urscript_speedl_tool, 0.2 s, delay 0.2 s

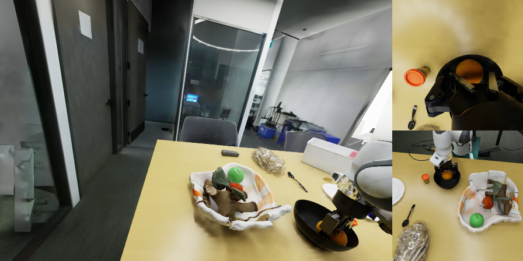R 519 405 313, -1 100 -1, -93 -1 -36, 70. Camera 441, 6 33 94, 99 -16 0

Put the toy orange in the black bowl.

speedl(in_tool([-0.002, -0.001, 0.001, 0.00, 0.00, 0.00]), a=5)
rq_move(163)
